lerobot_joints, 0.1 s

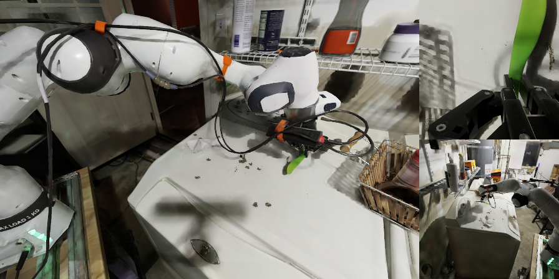R joints -7 58 -28 -61 28 135 -45, 787 -347 46, 30 -16 -94, -16 96 -21, 15. Camera 284 -527 444, 44 67 -60, 82 -57 -4
{"j1.pos": -6.8, "j2.pos": 57.5, "j3.pos": -27.9, "j4.pos": -61.4, "j5.pos": 27.8, "j6.pos": 134.9, "j7.pos": -45.2, "grip.pos": 17}

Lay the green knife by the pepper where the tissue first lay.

{"j1.pos": -8.5, "j2.pos": 61.0, "j3.pos": -25.7, "j4.pos": -57.9, "j5.pos": 28.9, "j6.pos": 136.2, "j7.pos": -47.6, "grip.pos": 0}
